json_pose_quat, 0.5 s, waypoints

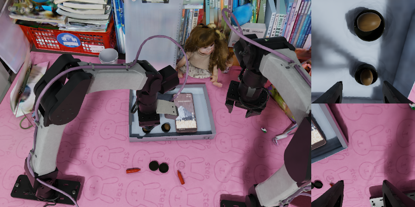R 251 -239 182, 0 0 -100, -22 -97 0, 43. L 264 36 47, 0 1 -100, -97 -24 0, 44. Camera -213 -49 834, 58 7 -81, 12 -99 0
{"right": {"position": [0.251, -0.239, 0.182], "rotation": [0.002, -0.994, 0.113, 0.002], "gripper": 0.043}, "left": {"position": [0.264, 0.036, 0.047], "rotation": [0.003, -0.787, 0.617, 0.002], "gripper": 0.044}}

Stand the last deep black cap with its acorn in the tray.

{"right": {"gripper": 0.044}, "left": {"position": [0.255, 0.230, 0.153], "rotation": [0.004, -0.787, 0.617, 0.004]}}
